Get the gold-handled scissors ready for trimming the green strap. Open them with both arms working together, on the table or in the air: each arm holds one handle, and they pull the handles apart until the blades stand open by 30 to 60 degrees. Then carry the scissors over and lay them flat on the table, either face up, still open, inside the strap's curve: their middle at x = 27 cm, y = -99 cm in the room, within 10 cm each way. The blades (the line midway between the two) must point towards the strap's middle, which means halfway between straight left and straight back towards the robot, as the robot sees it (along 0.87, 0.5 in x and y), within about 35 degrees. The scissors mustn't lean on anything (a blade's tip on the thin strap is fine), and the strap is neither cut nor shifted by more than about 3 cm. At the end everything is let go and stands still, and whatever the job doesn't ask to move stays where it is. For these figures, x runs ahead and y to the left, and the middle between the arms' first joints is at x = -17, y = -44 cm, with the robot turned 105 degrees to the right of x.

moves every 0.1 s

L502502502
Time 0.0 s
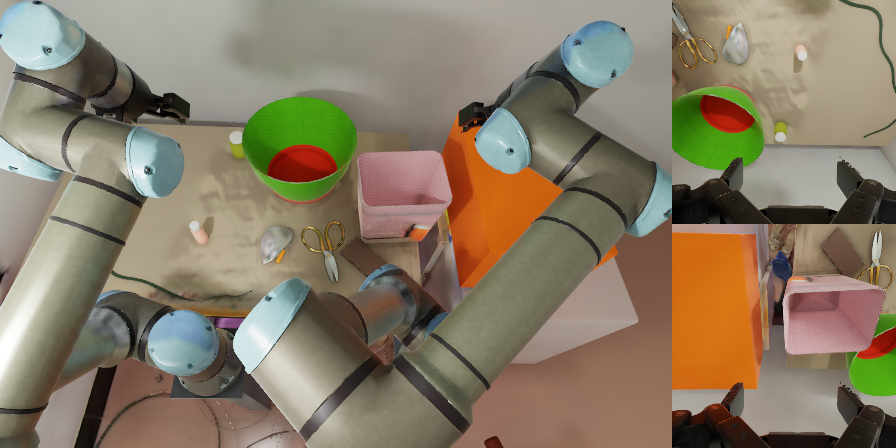C560 R578643389499588547400498500087 L418641390501588548400500501088

L509509506499498498500
L520520513497497496500
L531533519494494494500
L541544523493493493500
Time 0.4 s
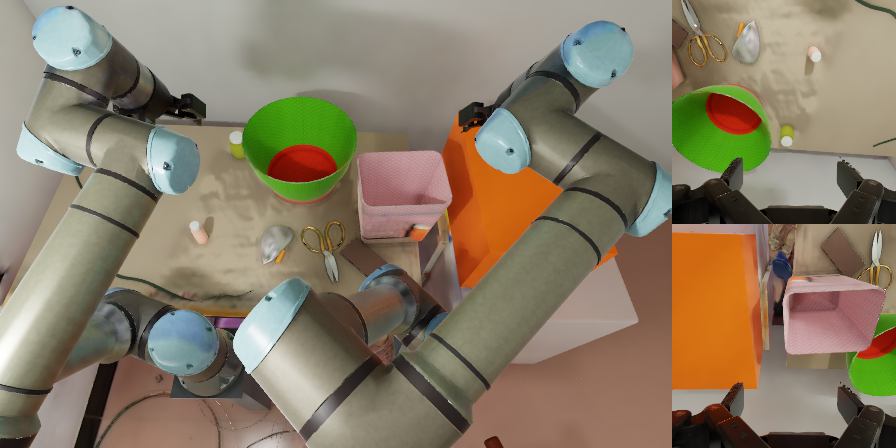C560 R578643389499588547400498500087 L426648395503590544400506496088

L549555523492491493500
L557564521491490492500
L562571516489488492500
L566578509487487493500
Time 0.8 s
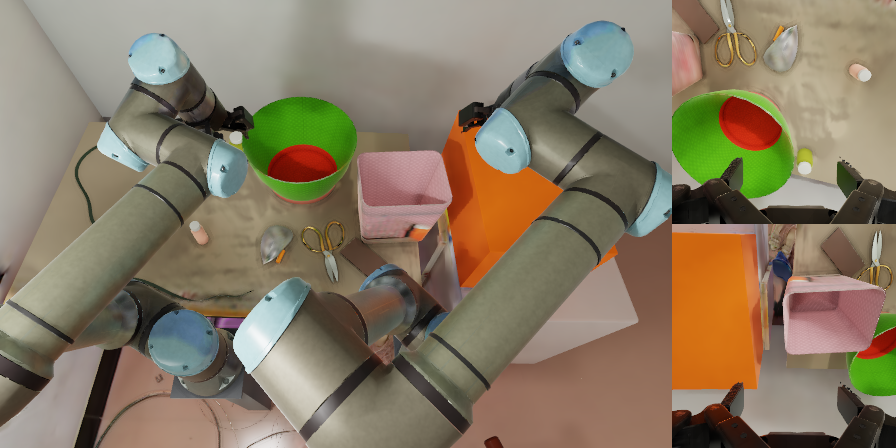C560 R578643389499588547400498500087 L446671402507594535403514482088

L566583500487485494500
L565586491487485495500
L560587482487484496500
L555586474487484498500
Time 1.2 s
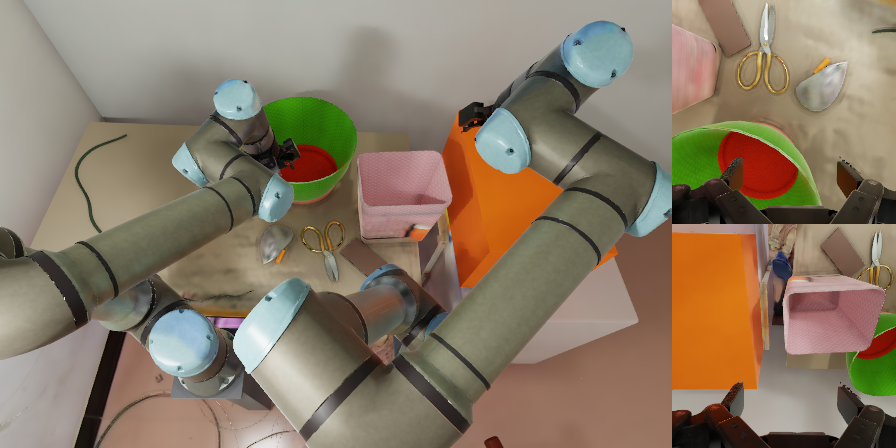C560 R578643389499588547400498500087 L468702400508597521409516461088

L548583466488483499500
L540578461489484501500
L532572459490485502500
L524565459491486503500
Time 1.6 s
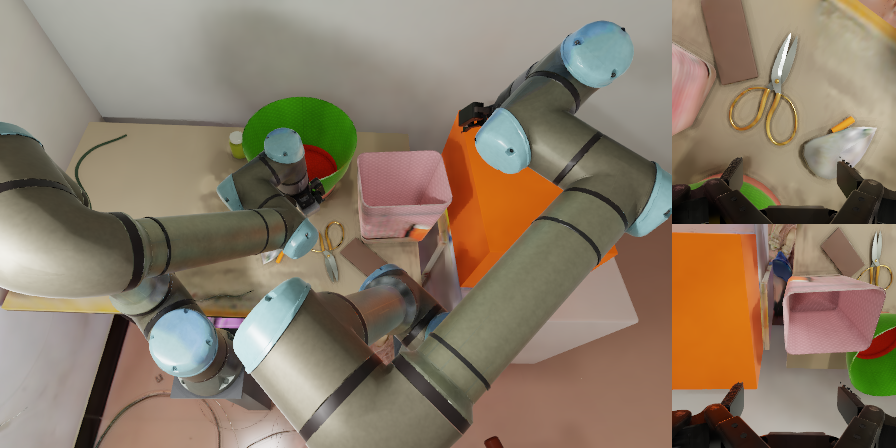C560 R578643389499588547400498500087 L483729387505599509419509443088

L517557461492487503500
L510547464493489503500
L506537470495491503500
L503527477497493502500
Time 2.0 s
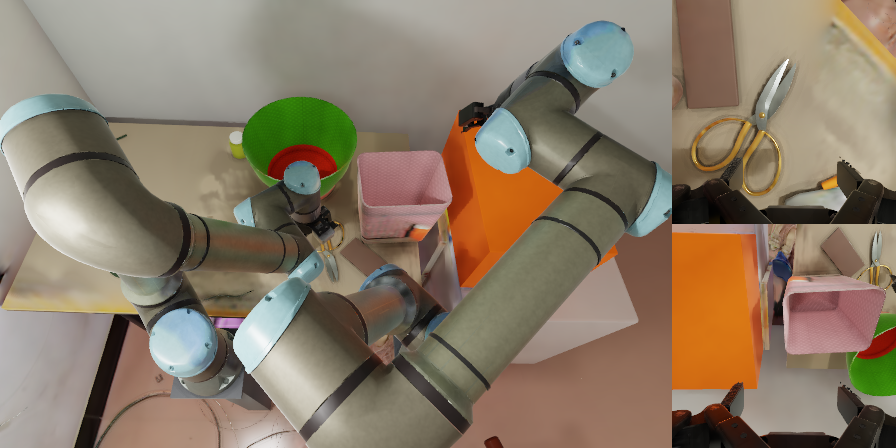C560 R578643389499588547400498500087 L487745375501600501427502432088

L502517486498495502500
L500507494
L500502498
hold
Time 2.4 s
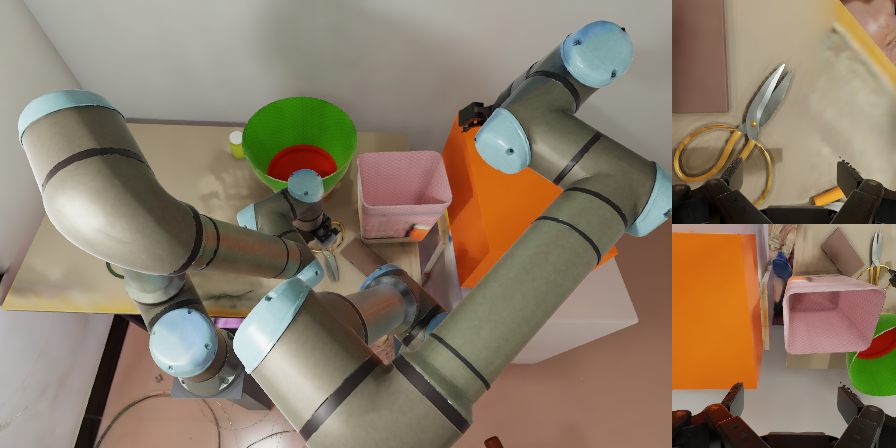C560 R578643389499588547400498500087 L487749372500600500429500429088

hold
hold
L500501506500501500460
L499502512500501500460
L498504517500501500460
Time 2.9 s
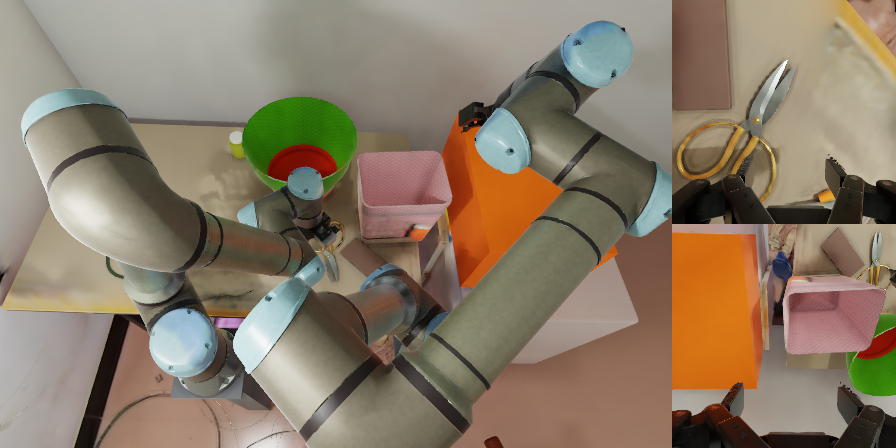C560 R578643389499588547400498500087 L487749374500600500429500430062

L498503513500500499460
L498505512500500499468
L498505512500501500478
L498507513500501500493
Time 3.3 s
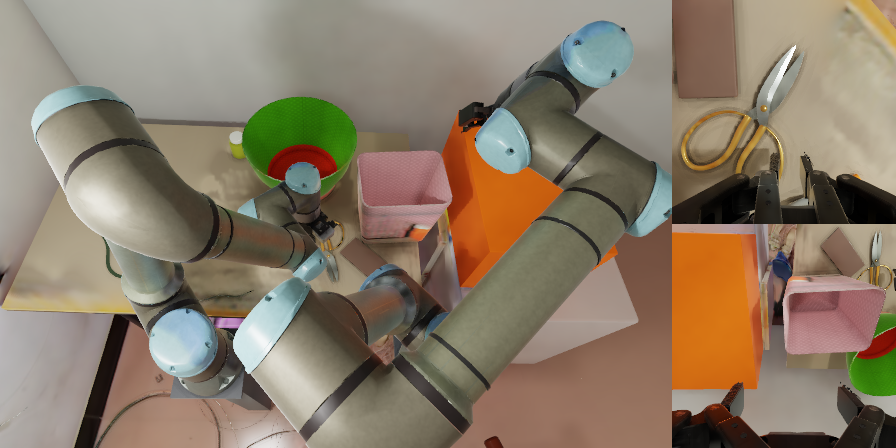C560 R578643389499588547400498500087 L486751379500600500428500430022

L498506512
L498508508
L499509505
L500510503
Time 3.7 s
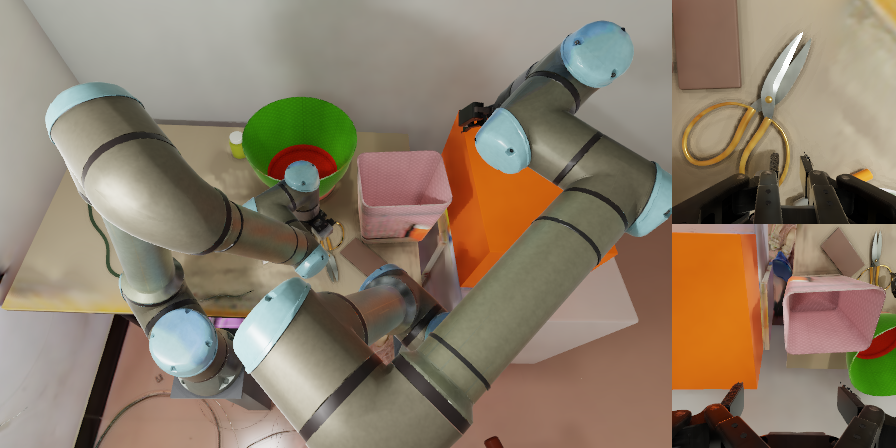C560 R578643389499588547400498500087 L485753382500600500428500430022

L499509502
L499508502
L500507502
L499506501500501501500
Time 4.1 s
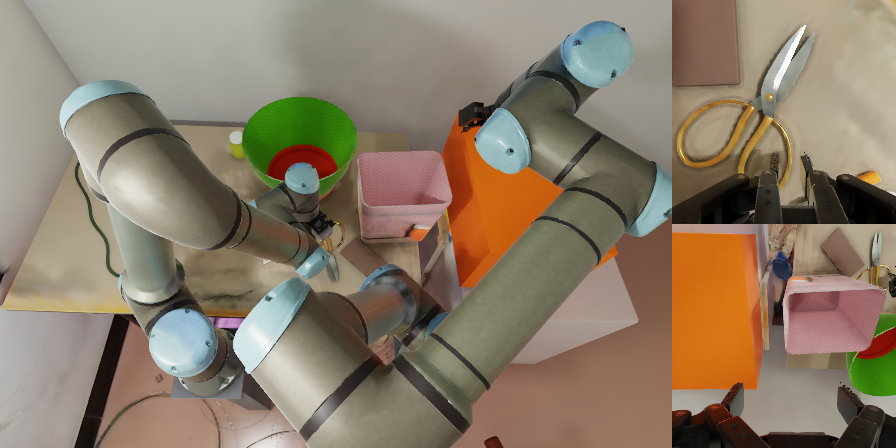C560 R578643389499588547400498500087 L485756382500600500428500431022

L500506500
L500505501
L500506500
L500505500
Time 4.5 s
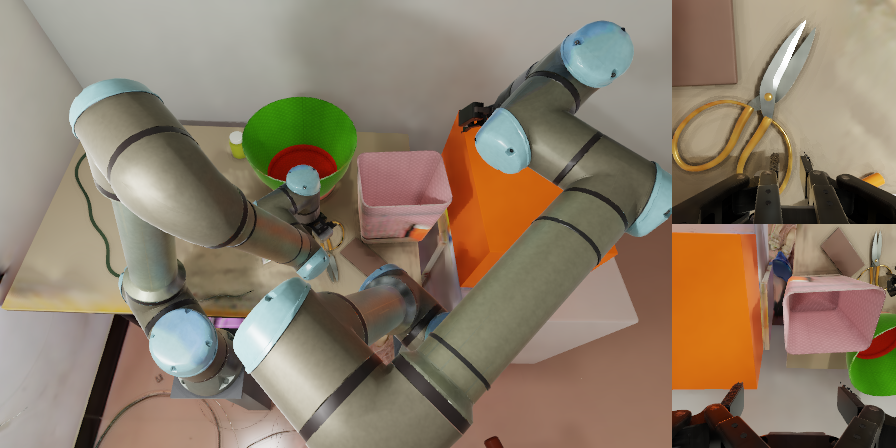C560 R578643389499588547400498500087 L485758382500600500428500431022

L500504500
L499504500
L499504500
L499504500
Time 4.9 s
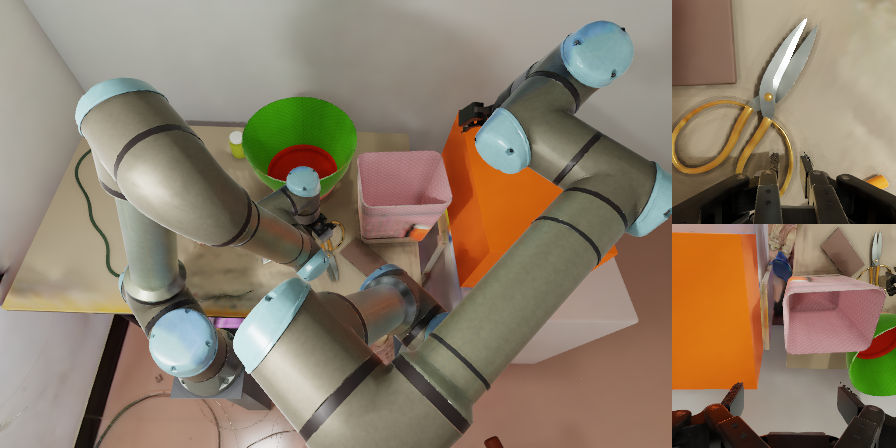C560 R578643389499588547400498500087 L485759382500600500428500431022

L499503500
L499503500
L499503500
L499504500
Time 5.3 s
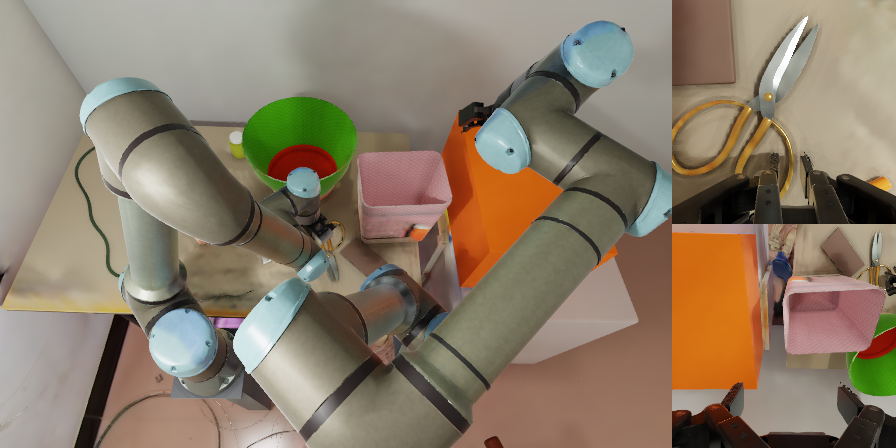C560 R578643389499588547400498500087 L485760383500600500428500431022

L499504500
L499504500
L499503500
L499503500
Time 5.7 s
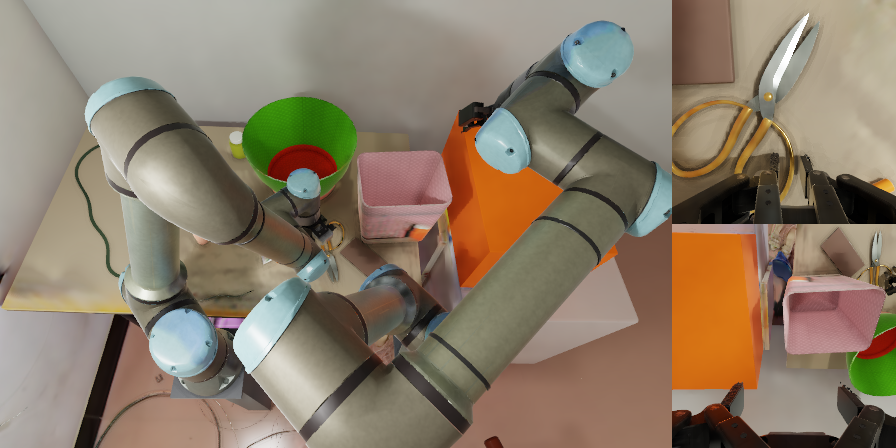C560 R578643389499588547400498500087 L485761383500600500428500431022

L499503500
L499503499
hold
hold
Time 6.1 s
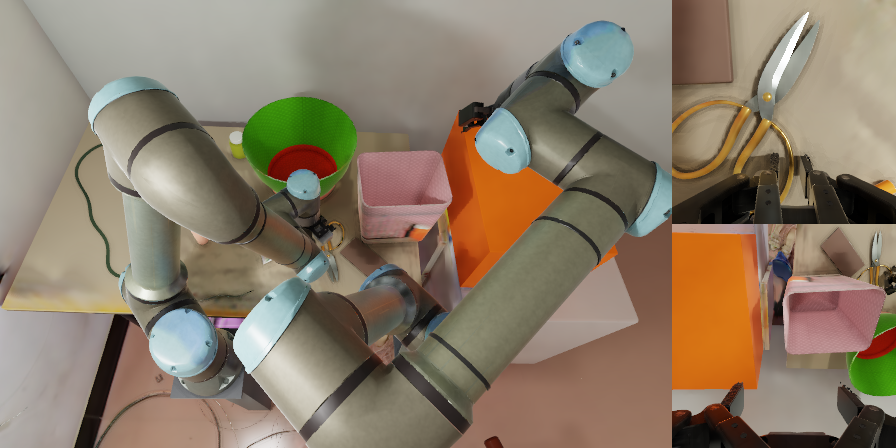C560 R578643389499588547400498500087 L485762382500600500428500431022

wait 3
L499501501
L499501501
L499502501
L500501501500500500478
L500501500500500500478
